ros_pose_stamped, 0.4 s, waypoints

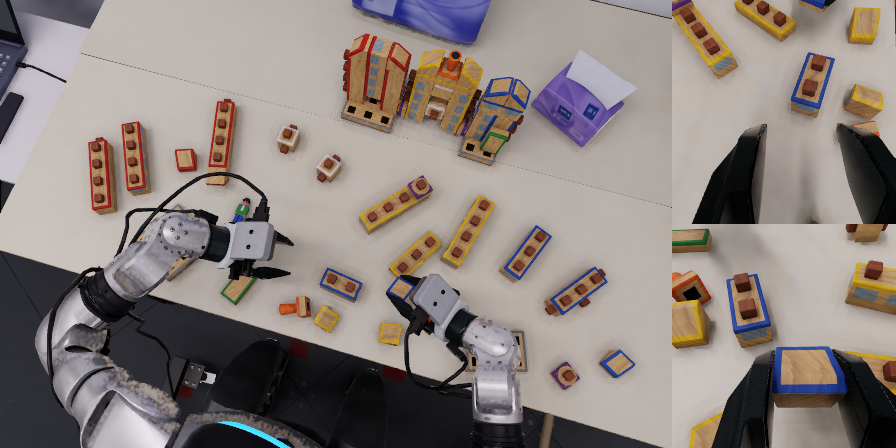R 299 -53 65, 21 84 -50, 97 -24 -1, 31. L 260 120 109, 29 -73 -62, -94 -34 -4, 40. Camera 137 -22 857, 26 12 -96, 43 -90 0
right_pose: {position: {x: 0.2991, y: -0.0533, z: 0.0651}, orientation: {x: -0.684, y: -0.532, z: -0.391, w: 0.309}}
right_gripper: {position: 0.0310}
left_pose: {position: {x: 0.2603, y: 0.1204, z: 0.1089}, orientation: {x: 0.731, y: -0.525, z: 0.367, w: 0.234}}
left_gripper: {position: 0.0397}

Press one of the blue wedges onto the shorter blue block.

right_pose: {position: {x: 0.2845, y: 0.0081, z: 0.0784}, orientation: {x: -0.648, y: -0.577, z: -0.367, w: 0.335}}
right_gripper: {position: 0.0000}
left_pose: {position: {x: 0.2605, y: 0.1205, z: 0.1089}, orientation: {x: 0.731, y: -0.525, z: 0.367, w: 0.234}}
